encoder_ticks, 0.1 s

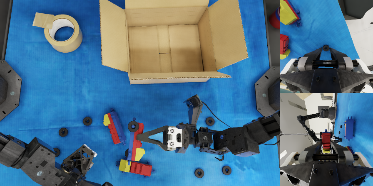R joints 30 20 42 37 -66 73, -135 -6 139, 6 100 -2, 1 -2 -100, 31. L joints -38 17 23 0 49 -2, -228 175 15, 1 0 -100, -81 58 -1, 27. Camera -162 14 789, 21 -2 -98, 2 -100 2
2387,2281,2528,2469,1294,2884,31,1619,2244,2313,2053,2610,2020,27

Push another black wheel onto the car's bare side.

2387,2281,2528,2469,1294,2884,17,1620,2239,2313,2053,2613,2021,16
